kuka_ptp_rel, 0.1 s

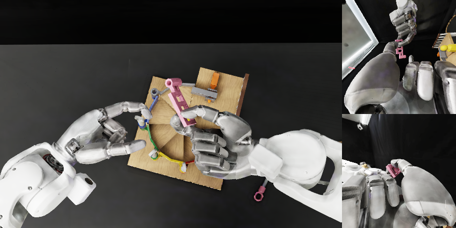R joints 77 -56 5 118 74 -9 -17, 389 20 405, 40 74 54, 42 -67 61, 4, tips -43 -88 190, -41 -98 190, -26 -77 96, -8 -80 90, 10 -86 79. L joints 43 -76 32 122 -23 -3 8, 365 86 348, -7 -99 12, 84 -12 -53, 55, tips -53 64 197, -52 129 197, -25 79 99, -6 81 93, 14 87 84. Camera 260 33 1030, 20 0 -98, 2 -100 0

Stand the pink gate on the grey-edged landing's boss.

R: PTP_REL {A1 -3.02, A2 0.03, A3 1.98, A4 0.23, A5 5.14, A6 -0.86, A7 -1.07}
R: GRIP(0.0)
L: GRIP(57.7)
